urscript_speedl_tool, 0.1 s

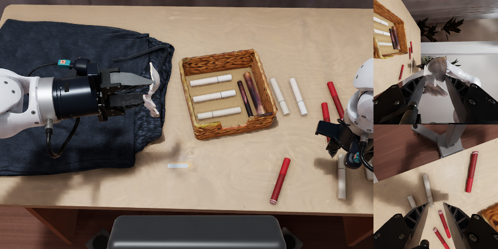R 310 771 347, 1 100 0, -94 1 35, 27. L -70 581 383, 99 8 14, 8 -100 1, 38. Camera 851, -1 88 48, 100 1 0

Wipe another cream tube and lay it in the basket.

speedl(in_tool([0.017, -0.043, 0.022, -0.04, -0.04, -0.38]), a=5) # right
rq_move(169) # right
speedl(in_tool([0.000, 0.000, 0.000, 0.00, 0.00, 0.00]), a=5) # left
rq_move(255) # left
